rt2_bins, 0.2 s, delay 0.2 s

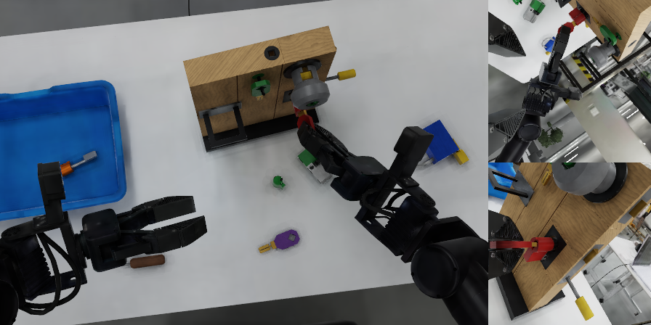R 504 -105 150, 76 48 -42, 10 -74 -66, 8. L 359 94 292, 17 -97 -18, -56 -24 79, 65. Camera 233 38 1178, 22 -2 -98, -11 -99 0

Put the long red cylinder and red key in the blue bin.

0 117 127 128 127 130 126 255 139 111 114 127 147 133 91
